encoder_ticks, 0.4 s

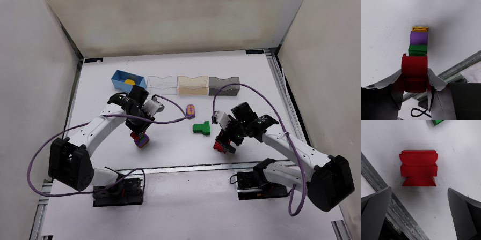R joints 28 57 35 -42 -15 -27, 164 -185 79, 24 42 -87, 86 -52 -1, 85. L joints -27 79 59 -58 2 19, 215 204 120, 18 -11 -98, -71 -70 -5, 32. Camera -191 27 936, 48 -1 -88, -5 -100 -2
2361,2702,2441,1568,1874,1744,85,1742,2949,2719,1388,2067,2261,32

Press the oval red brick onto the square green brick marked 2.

2322,2672,2488,1485,1840,1702,85,1747,2949,2724,1386,2076,2263,16
